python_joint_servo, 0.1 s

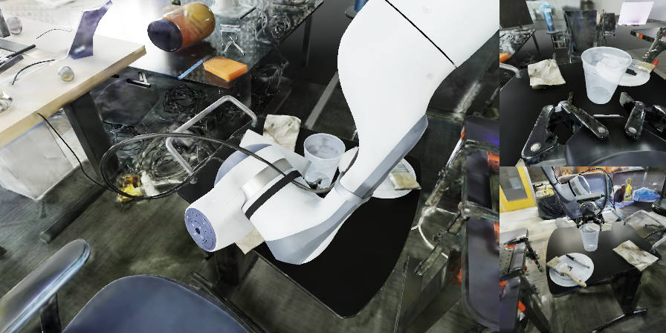R joints 31 65 -2 -78 -42 88 -25, 527 89 61, -18 -90 -39, -98 21 -3, 88. Camera 406 595 566, 33 -65 -69, -90 -44 -2
arm.servo_j([0.544, 1.143, -0.028, -1.366, -0.740, 1.539, -0.442])
arm.gripper.move(0.088)

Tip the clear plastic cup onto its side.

arm.servo_j([0.535, 1.137, -0.014, -1.358, -0.698, 1.503, -0.465])
